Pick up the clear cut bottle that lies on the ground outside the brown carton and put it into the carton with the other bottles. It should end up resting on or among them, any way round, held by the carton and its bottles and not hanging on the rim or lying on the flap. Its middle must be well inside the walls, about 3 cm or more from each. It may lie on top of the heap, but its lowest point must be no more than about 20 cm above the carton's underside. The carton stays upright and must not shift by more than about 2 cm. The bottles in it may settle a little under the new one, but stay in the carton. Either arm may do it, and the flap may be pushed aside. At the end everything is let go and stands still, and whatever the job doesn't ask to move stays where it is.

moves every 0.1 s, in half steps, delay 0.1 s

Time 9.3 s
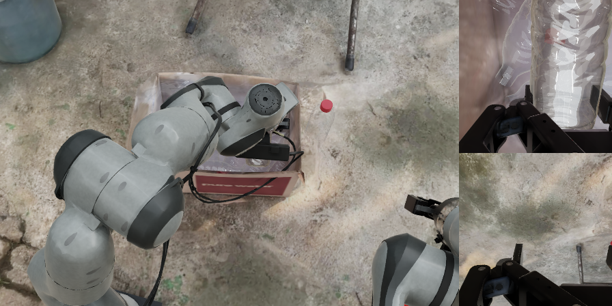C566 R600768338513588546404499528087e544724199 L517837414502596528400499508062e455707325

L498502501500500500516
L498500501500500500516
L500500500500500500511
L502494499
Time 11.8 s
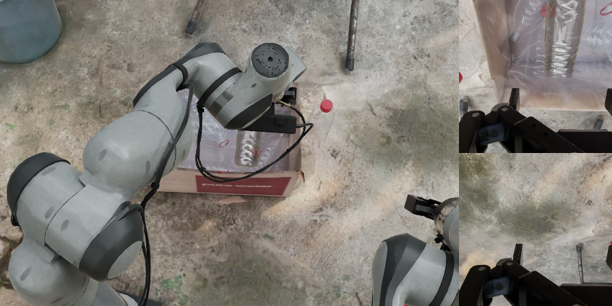C566 R600768338513588546404499528087e544724199 L517801414502596528400499508087e442699312

hold
hold
hold
hold
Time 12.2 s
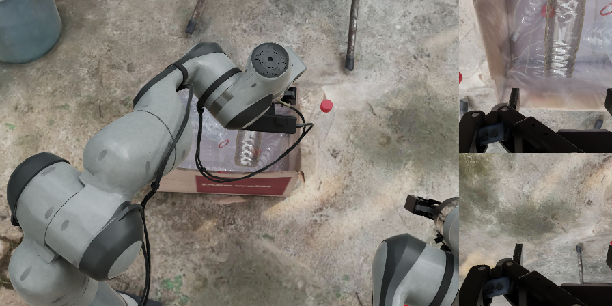C566 R600768338513588546404499528087e544724199 L517801414502596528400499508087e442699312

done
